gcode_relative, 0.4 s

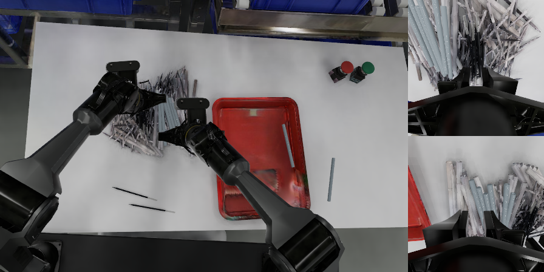R 340 -23 74, 30 15 -94, -15 98 11, 21. L 403 111 76, 22 -8 -97, -16 98 -12, 17. Camera 149 23 863, 23 -12 -97, 7 -99 14

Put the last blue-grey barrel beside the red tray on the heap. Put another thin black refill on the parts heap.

T1 G91 G1 X-27.3 Y-102.3 Z-0.3 A-3.0 B1.2 C1.9 S31.6
T2 G91 G1 X-40.0 Y3.5 Z2.8 A3.5 B1.9 C-26.6 S23.9
